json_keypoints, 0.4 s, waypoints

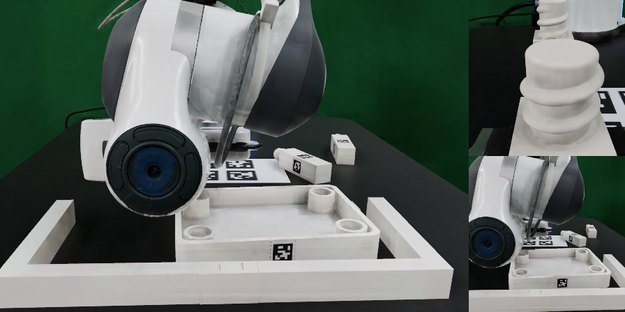R 416 -99 84, -99 3 -17, 3 100 0, 30. Camera 1004 -89 232, -95 13 -28, 13 99 1
{"arm": {"points": [533.8, -102.0, 104.2, 414.8, -123.7, 84.3, 416.3, -73.7, 84.0]}}

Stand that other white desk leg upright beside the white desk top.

{"arm": {"points": [534.3, -102.0, 104.1, 415.4, -119.6, 84.2, 416.6, -77.8, 84.0]}}
